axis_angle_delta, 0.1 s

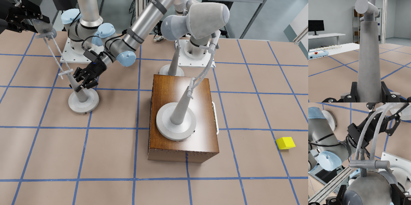R 313 -349 405, -46 48 -75, 6 -82 -57, 67. L 404 -300 140, 77 -63 -14, -63 -77 -1, 35. Camera 869 26 825, -50 6 -87, 1 100 7

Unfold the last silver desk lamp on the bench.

right position: 1.5 0.9 0.9; rotation: -0.60 0.78 -0.20 5.0; gripper: 2.7
left gripper: 0.0
